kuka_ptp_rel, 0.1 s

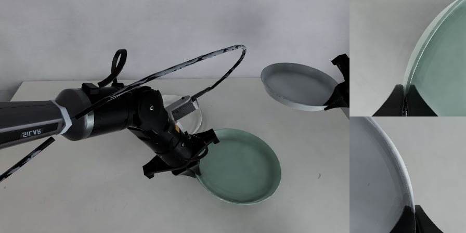R joints -12 103 -82 18 57 47, 412 -317 144, 36 23 -90, -82 -37 -43, 3. L joints -42 104 -74 -23 40 -43, 291 -30 79, 10 -43 -90, 25 -86 44, 5. Camera 17 -1 509, 70 2 -71, 2 -100 -1

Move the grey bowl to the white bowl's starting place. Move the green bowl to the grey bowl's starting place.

R: PTP_REL {A1 0.09, A2 -0.03, A3 -0.05, A4 -0.19, A5 -0.11, A6 0.17}
R: GRIP(0.0)
L: PTP_REL {A1 -1.40, A2 2.18, A3 -2.61, A4 0.45, A5 0.50, A6 -0.20}
L: GRIP(0.0)
